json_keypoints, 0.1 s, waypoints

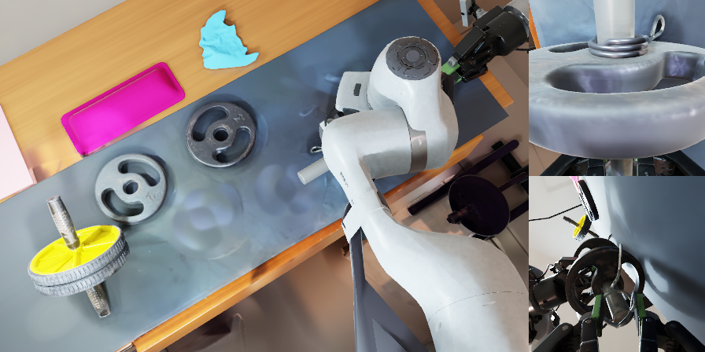R 584 -430 71, -3 96 -27, -33 -26 -91, 38. L 557 -243 66, 0 -8 -100, 100 -1 0, 28. Camera 390 119 1005, 22 -14 -97, -53 -85 0
{"right": {"points": [587.4, -545.9, 102.6, 593.4, -422.8, 97.0, 574.1, -437.9, 44.4]}, "left": {"points": [557.5, -232.8, 185.9, 581.0, -242.8, 66.2, 532.9, -242.2, 66.4]}}

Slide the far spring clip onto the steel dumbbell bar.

{"right": {"points": [563.5, -544.7, 108.9, 566.6, -426.5, 86.0, 559.7, -431.6, 67.9]}, "left": {"points": [559.1, -230.7, 186.0, 569.4, -240.8, 66.4, 549.0, -240.7, 66.4]}}
